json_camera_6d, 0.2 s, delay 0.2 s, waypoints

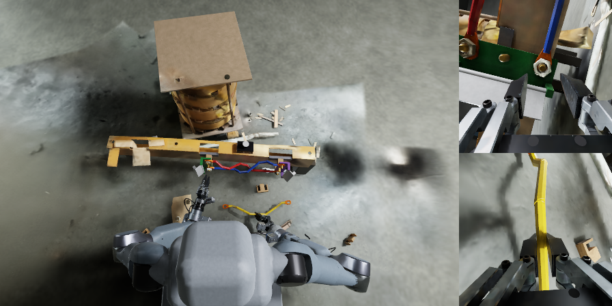R 158 370 1452, -51 -32 80, 20 -95 -25, 12. L -126 140 1366, 26 -92 27, 25 34 91, 40. Camera 1546, 1 -36 -93
{"right": {"position": [0.158, 0.370, 1.452], "rotation": [-0.837, -0.034, -0.545, 0.205, -0.945, -0.254], "gripper": 0.012}, "left": {"position": [-0.126, 0.140, 1.366], "rotation": [0.931, 0.171, -0.323, 0.252, 0.341, 0.906], "gripper": 0.040}}

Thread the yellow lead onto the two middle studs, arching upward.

{"right": {"position": [0.157, 0.369, 1.450], "rotation": [-0.839, -0.032, -0.544, 0.203, -0.945, -0.257], "gripper": 0.000}, "left": {"position": [-0.126, 0.139, 1.366], "rotation": [0.930, 0.172, -0.324, 0.252, 0.341, 0.906], "gripper": 0.040}}
